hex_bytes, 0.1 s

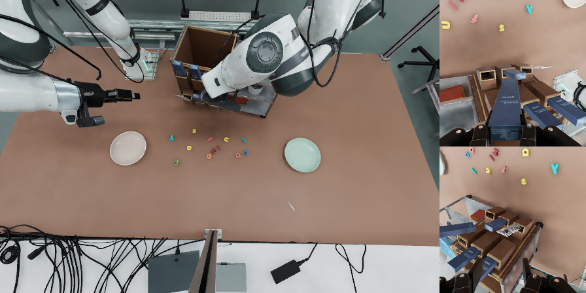R -321 549 379, 56 70 44, -83 53 20, 55. L -15 535 420, -30 85 43, -92 -38 12, 33. Camera 930, 1 95 32, 100 -1 0

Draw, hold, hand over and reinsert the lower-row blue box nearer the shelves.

7FB8027FE7F87FD8085E87F17FA8798437F67EA9FB
